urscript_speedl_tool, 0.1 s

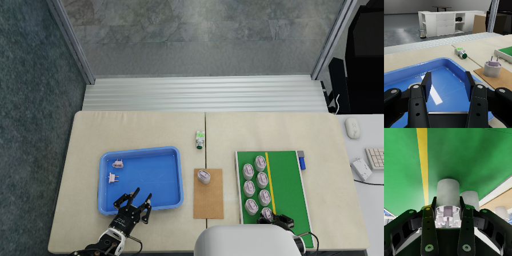R 269 1205 308, -12 75 65, -98 0 -18, 37. L -188 1127 370, 44 20 88, 90 -1 -44, 49. Camera 1266, -1 87 50, 100 1 0

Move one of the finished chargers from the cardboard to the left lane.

speedl(in_tool([0.000, 0.000, 0.000, 0.00, 0.00, 0.00]), a=5) # right
rq_move(110) # right
speedl(in_tool([0.000, 0.000, 0.000, 0.00, 0.00, 0.00]), a=5) # left
rq_move(113) # left
